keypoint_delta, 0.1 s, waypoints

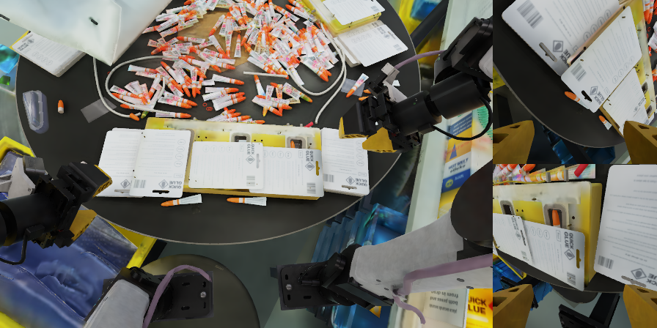R 231 429 229, -52 85 1, 85 52 -6, 70. L -246 430 105, 33 83 45, 52 -56 65, 69. Camera 568, 3 93 37, 100 -3 0

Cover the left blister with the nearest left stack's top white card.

R500501500492494502497502502 L497496502499507498496505486
